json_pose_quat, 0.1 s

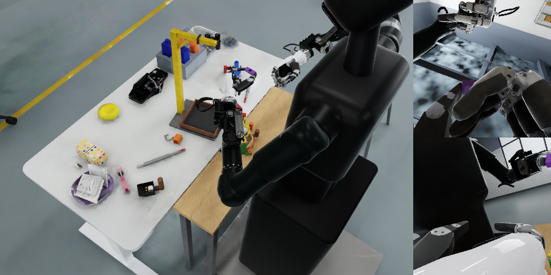R 245 -155 272, -49 85 18, 78 52 -35, 33, tips -15 117 192, -16 177 201, -26 128 150, -48 134 143, -69 139 137. L 350 -65 315, -18 -91 36, 94 -27 -21, 48, tips 58 121 193, 60 191 202, 60 135 146, 80 139 136, 101 145 128. Camera -145 775 1143, 40 -48 -78, -77 -64 0
{"right": {"position": [0.245, -0.155, 0.272], "rotation": [0.724, -0.414, -0.488, -0.258], "gripper": 0.033, "thumb": [-0.015, 0.117, 0.192], "index": [-0.016, 0.177, 0.201], "middle": [-0.026, 0.128, 0.150], "ring": [-0.048, 0.134, 0.143], "little": [-0.069, 0.139, 0.137]}, "left": {"position": [0.350, -0.065, 0.315], "rotation": [0.450, 0.391, 0.406, -0.693], "gripper": 0.048, "thumb": [0.058, 0.121, 0.193], "index": [0.060, 0.191, 0.202], "middle": [0.060, 0.135, 0.146], "ring": [0.080, 0.139, 0.136], "little": [0.101, 0.145, 0.128]}}

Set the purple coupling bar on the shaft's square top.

{"right": {"position": [0.245, -0.146, 0.273], "rotation": [0.772, -0.399, -0.424, -0.256], "gripper": 0.032, "thumb": [-0.015, 0.118, 0.192], "index": [-0.016, 0.176, 0.201]}, "left": {"gripper": 0.000}}
